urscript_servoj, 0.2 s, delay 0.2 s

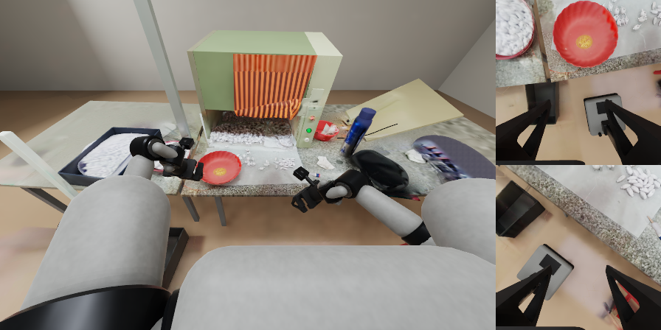R joints 4 52 -19 -132 31 64 -6, 435 -160 121, 36 28 -89, 62 -79 0, 89. L joints 3 37 12 -128 60 89 19, 481 280 217, 42 -7 -90, -17 -99 0, 89. Torso joints 703. Base. Camera 64 58 698, 70 0 -72, 0 -100 0
servoj([0.0780, 0.9090, -0.3297, -2.3064, 0.5349, 1.1147, -0.1124]) # right
rq_move(2) # right
servoj([0.0500, 0.6416, 0.2148, -2.2344, 1.0471, 1.5572, 0.3401]) # left
rq_move(3) # left
set_torso([0.703])
set_base([0.000, 0.000, 0.0000])

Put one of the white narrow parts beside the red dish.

rq_move(1) # left
set_base([0.020, 0.001, 0.0000])
